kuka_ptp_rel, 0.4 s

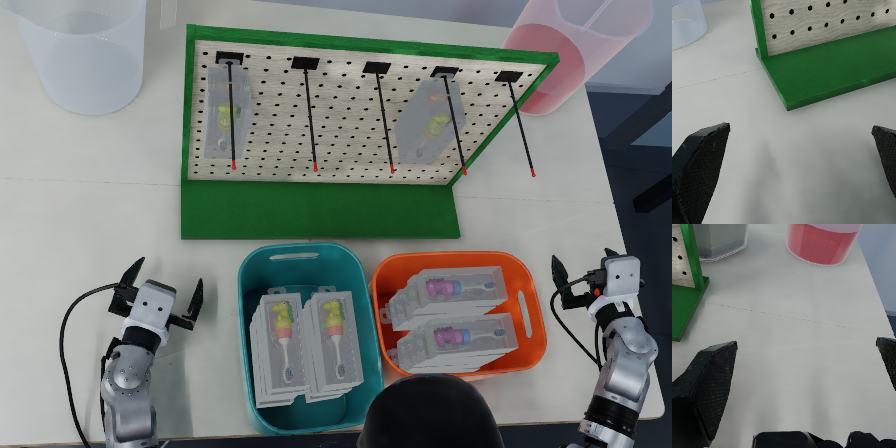R joints -9 -60 -31 13 29 28 36, 331 -404 138, 93 1 -36, 8 -98 20, 82. L joints -2 26 12 -10 -16 15 -26, 327 218 56, 92 -30 -25, -33 -94 -9, 82. Camera 8 211 978, 39 -24 -89, -7 -97 23

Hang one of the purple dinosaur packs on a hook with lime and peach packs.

R: PTP_REL {A1 -23.84, A2 -18.10, A3 27.02, A4 -16.52, A5 -0.63, A6 29.00, A7 -4.89}
